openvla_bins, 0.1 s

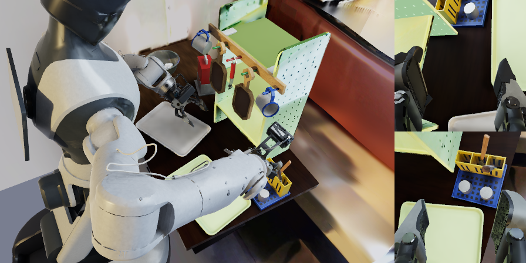R 211 85 928, 44 -8 90, 68 68 -27, 65. L 7 -51 1124, 74 67 5, -67 74 -9, 64. Camera 1077, 0 -65 -76

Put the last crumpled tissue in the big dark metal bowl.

128 128 128 128 128 128 139 125 136 132 131 120 135 139
